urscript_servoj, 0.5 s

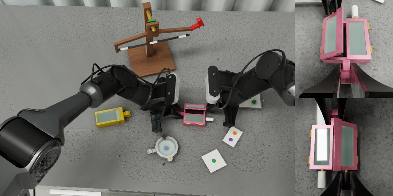R joints 8 104 -74 33 64 -90, 335 -133 38, -1 46 -89, 100 -5 -4, 8. L joints -30 113 -77 -56 51 100, 322 -35 18, -3 -69 -72, -100 5 -1, 12. Camera -1 -5 715, 46 7 -88, 6 -100 -4
servoj([0.1377, 1.8124, -1.2829, 0.5681, 1.1108, -1.5763]) # right
rq_move(233) # right
servoj([-0.5256, 1.9666, -1.3506, -0.9748, 0.8965, 1.7434]) # left
rq_move(225) # left

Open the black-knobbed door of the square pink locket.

servoj([0.1098, 1.8443, -1.3690, 0.5695, 1.1039, -1.5377]) # right
rq_move(255) # right
servoj([-0.5397, 1.9702, -1.3307, -0.9469, 0.9244, 1.7761]) # left
rq_move(255) # left
